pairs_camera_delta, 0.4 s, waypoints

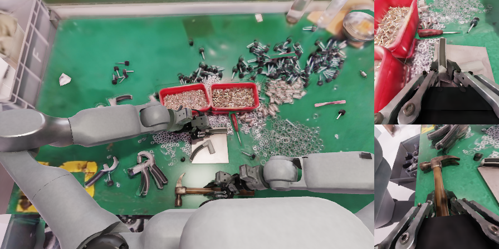R 72 256 831, -70 37 61, 1 -85 53, 26. L 102 30 906, 70 17 69, 9 94 -33, 21. Camera 888, 0 -34 -94

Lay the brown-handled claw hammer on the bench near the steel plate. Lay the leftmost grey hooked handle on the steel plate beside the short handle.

R: position x=+1 y=+1 z=+5 rotation rx=+0.3 ry=+0.4 rz=-0.2 grip=+20 | L: position x=+1 y=+1 z=+3 rotation rx=-0.2 ry=-0.1 rz=+0.0 grip=+13
